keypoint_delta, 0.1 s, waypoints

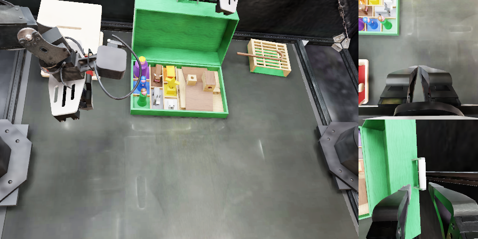R 143 469 618, -43 80 42, -6 -49 87, 25. L -77 547 322, 38 93 4, 9 0 -100, 0. Camera 700, 17 86 48, 98 -19 0

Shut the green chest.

R495504510496495504497499496 L500500500500500500500500500
